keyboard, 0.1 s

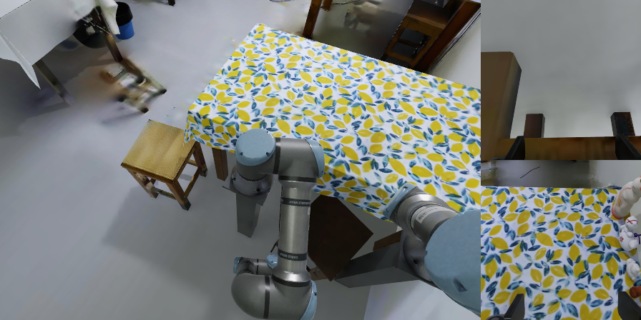R 683 394 489, 23 87 44, 90 -3 -43, 87. L 310 1449 182, 61 62 49, -62 -1 79, 85. Camera 1557, 0 87 50, 100 0 0

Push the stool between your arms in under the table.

L> d3 w2 x1
